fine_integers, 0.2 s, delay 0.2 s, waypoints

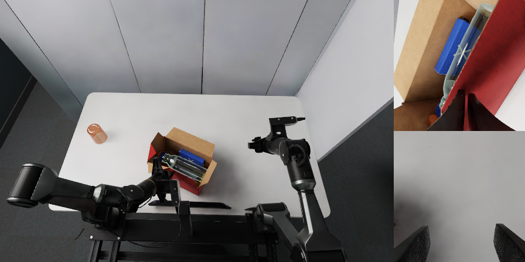R 228 -290 263, 55 3 -83, 7 -100 1, 60. L 133 64 172, 61 -38 -70, -79 -17 -59, 0. Camera -158 -40 978, 51 1 -86, 2 -100 0
22766,-29013,26307,-29957,-1047,-9021,5964,13315,6419,17151,-19850,19154,-11402,0

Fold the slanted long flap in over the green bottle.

22741,-29008,26295,-29946,-1070,-9052,5998,17915,4183,14877,-20449,17401,-9756,0
